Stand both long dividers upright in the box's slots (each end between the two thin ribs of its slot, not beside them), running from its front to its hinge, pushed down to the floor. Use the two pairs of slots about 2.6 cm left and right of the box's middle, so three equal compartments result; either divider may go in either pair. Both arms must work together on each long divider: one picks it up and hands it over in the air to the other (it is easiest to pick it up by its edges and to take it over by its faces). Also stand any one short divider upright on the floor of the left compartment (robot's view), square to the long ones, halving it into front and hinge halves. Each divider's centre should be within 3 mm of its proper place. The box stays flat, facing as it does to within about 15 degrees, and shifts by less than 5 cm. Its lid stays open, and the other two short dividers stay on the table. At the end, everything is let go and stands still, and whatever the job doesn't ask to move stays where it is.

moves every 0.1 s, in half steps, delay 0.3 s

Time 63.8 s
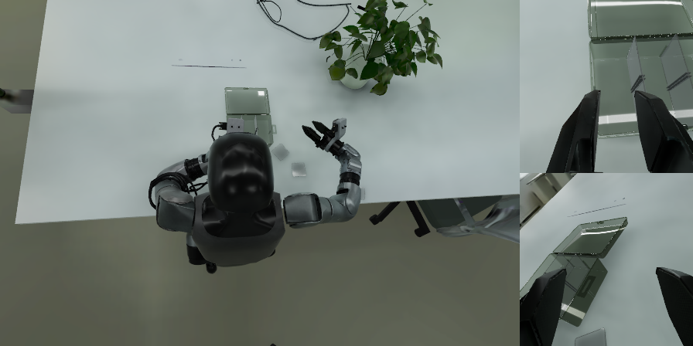C573 R569704345433519572569553550064e585676274 L511711339507562578600496494025e462692290

L442484495502524480500
L442486499502522480500
R498502496499496494500 L446482499504524476500
R497504494495494486500 L440480503504526476500
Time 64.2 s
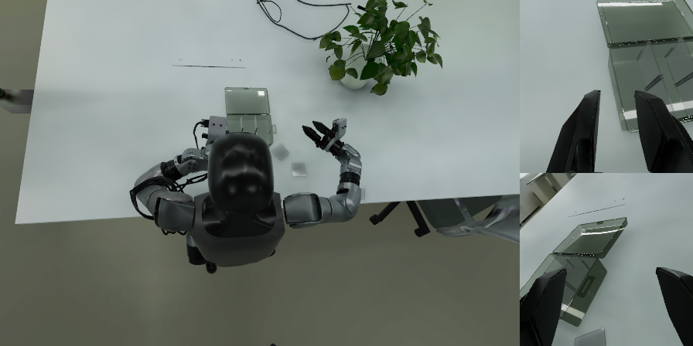C573 R569704345433519572569553550064e585676274 L500708338519560577598489484025e448688284

R495504494495494486500 L444482503506520480500
R487510489492492479500 L443482509506522478500e472460449
R483516483488490473500 L433482510508524477500e478462454
R485512485490490477500 L435488513507516487500
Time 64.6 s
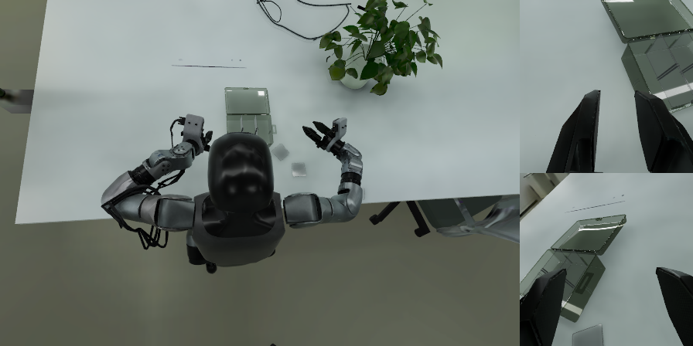C573 R569704345433521571570551551064e585675274 L490707336535558574594480471025e435679274

R482514480490490475500 L437484515509518485500
R480520474489490469500 L437484511510524479500
R475524468487486463500 L427494508508528481500
R471524467487486463500 L437492507508528479500
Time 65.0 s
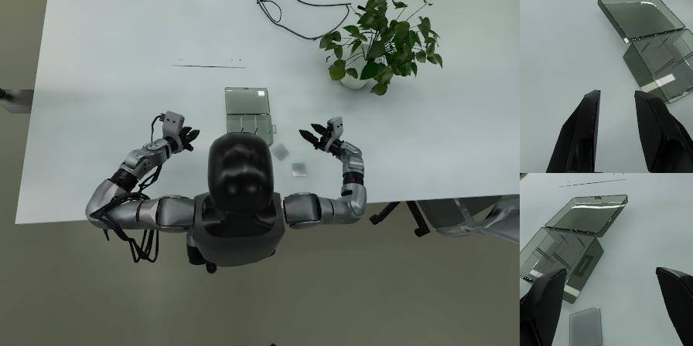C573 R567706342433535566574543552064e587672272 L480705336554550568584468456025e431672266

R471528465487486463500 L459496507505518488500
R471530463485486463500 L474502502500506496500
R473532466487486463500 L486500499
R475534464485486461500 L490496501
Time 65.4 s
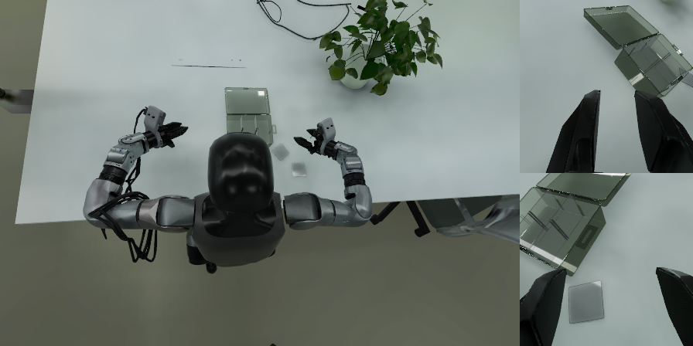C573 R564709337438554557578530555064e589667270 L471703336571539559570460441025e430670266

R479538464487488463500 L490496503
R483536468487490465500 L490496503
R486530477490492473500 L492496503
R494526481492494479500 L494496503
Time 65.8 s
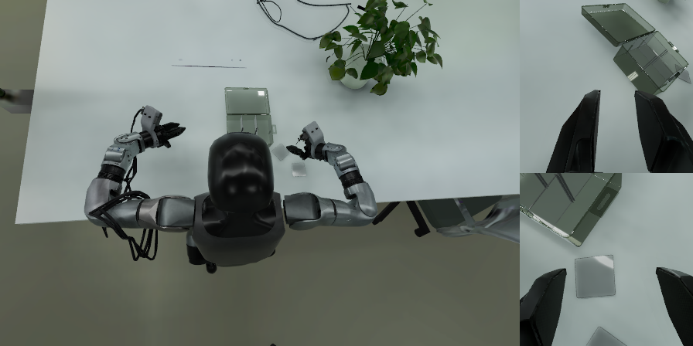C573 R559714330447571547578517561064e590664270 L470704336573538557568459440025e431671267

R497526486493496483500 L496498502
R499524490495496486500
R497520494497496490500
R499518494497496492500
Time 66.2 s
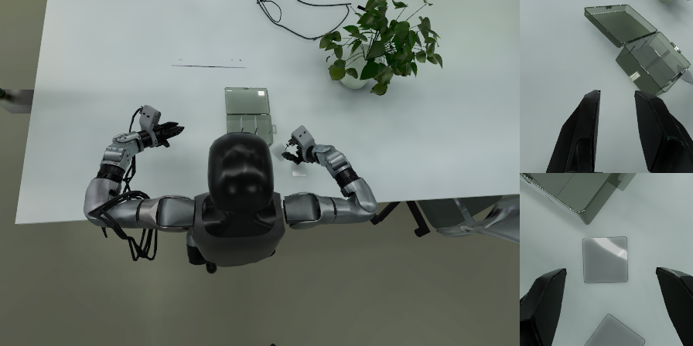C573 R557719326456580540576509564064e590663272 L469703336572538558569459440025e430670267

R499516494499498492500
R498514496499498492500
R496514496499498492500
R496510498499498494500
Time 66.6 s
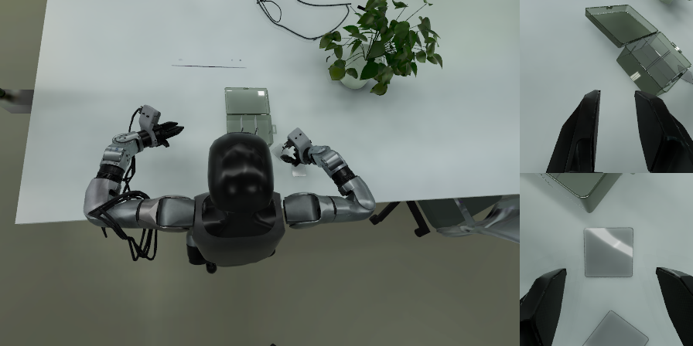C573 R557722325460584537575507565064e590664274 L468703336572538558569460440025e430670267

R498506498
hold
hold
hold
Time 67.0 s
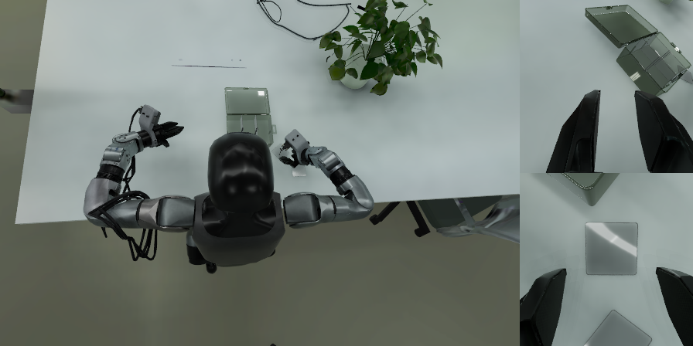C573 R556724324463585536575505566064e589665275 L468703336572538558569459440025e430670267

R495514510
R493524515
R495530516
R497530510
R497518508
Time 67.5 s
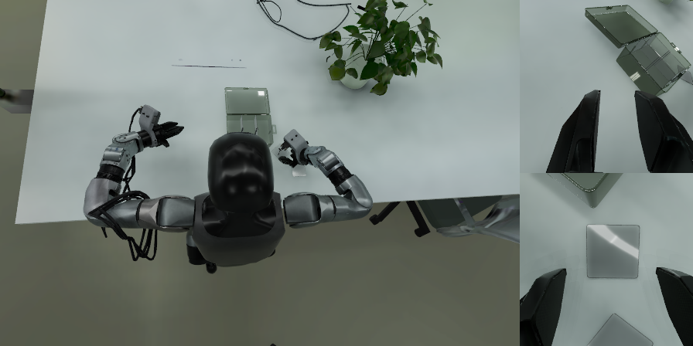C573 R555725325463585536574504567064e589666275 L468703336572538558569459440025e430670267

R500516504
R500514502
R498516504
R498514504
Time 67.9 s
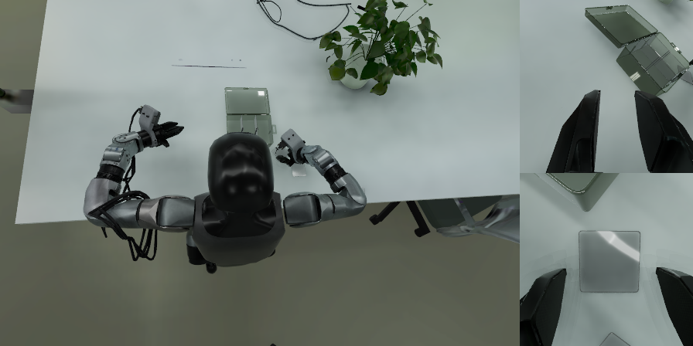C573 R555729327464586536575504566064e587670277 L468703336572538558569459440025e430670267

R500510502
R500508502
R498510502
R498510500
